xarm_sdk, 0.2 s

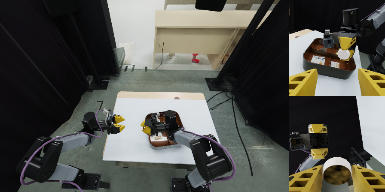R 278 -37 164, 2 98 -18, -27 -17 -95, 35. L 285 86 198, 18 -98 -5, -93 -19 31, 52. Camera -46 -70 870, 63 4 -78, 4 -100 -2
right.set_servo_cartesian([278.2, -36.8, 163.6, -100.9, 15.4, -4.3])
right.set_gripper_position(322)
left.set_servo_cartesian([285.0, 86.1, 198.4, 99.9, -72.0, 1.2])
left.set_gripper_position(478)

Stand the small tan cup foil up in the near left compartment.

right.set_servo_cartesian([256.1, -76.7, 144.2, -119.2, 12.3, -1.7])
right.set_gripper_position(276)
left.set_servo_cartesian([277.5, 151.3, 185.4, 130.8, -60.1, -19.1])
left.set_gripper_position(488)
